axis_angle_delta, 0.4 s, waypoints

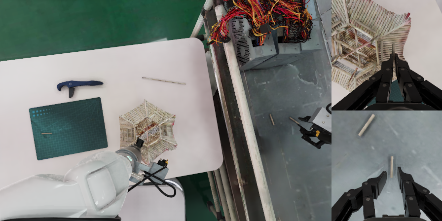R 456 -505 222, 24 8 -97, 83 -53 16, 19. L 357 53 152, -2 -7 -100, -89 45 -1, 3. Camera 452 1 865, 7 -7 -100, -1 -100 7

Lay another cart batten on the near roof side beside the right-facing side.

right position: 0.6 0.2 -1.2; rotation: 0.33 -0.41 -0.85 1.3; gripper: 2.0
left position: 0.4 -0.2 -0.8; rotation: 0.88 -0.46 0.11 0.2; gripper: 0.0
